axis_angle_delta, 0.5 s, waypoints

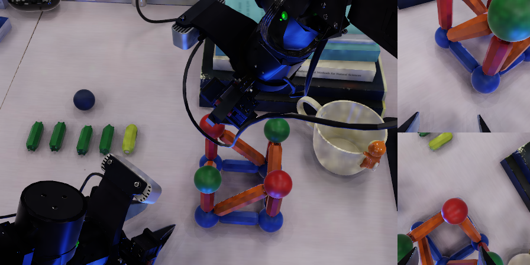R 370 -28 168, 22 32 -92, 86 -52 2, 49. L 282 64 35, 67 -55 -49, -62 -79 5, 48. Camera -41 -26 609, 63 6 -77, 10 -100 0

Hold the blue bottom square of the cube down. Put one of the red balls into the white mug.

right position: 1.2 1.6 -2.1; rotation: -0.78 0.59 0.23 8.8; gripper: 4.9
left position: -1.0 -3.2 -0.1; rotation: -0.31 -0.77 -0.56 9.1; gripper: 4.9
